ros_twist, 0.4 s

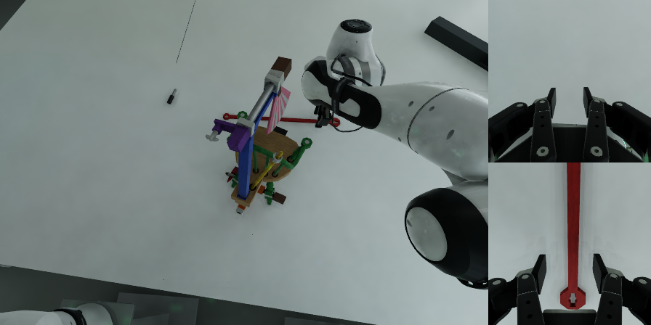R 708 -173 24, -2 -1 -100, 100 8 -2, 53. L 409 630 310, 0 0 -100, 5 -100 0, 39. Camera 140 8 756, 45 5 -89, 14 -99 1

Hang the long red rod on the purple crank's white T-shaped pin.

right_twist: {linear: {x: 0.001, y: 0.000, z: -0.014}, angular: {x: 0.00, y: 0.00, z: 0.00}}
right_gripper: {position: 0.054}
left_twist: {linear: {x: 0.001, y: 0.001, z: 0.000}, angular: {x: 0.00, y: -0.01, z: 0.00}}
left_gripper: {position: 0.038}
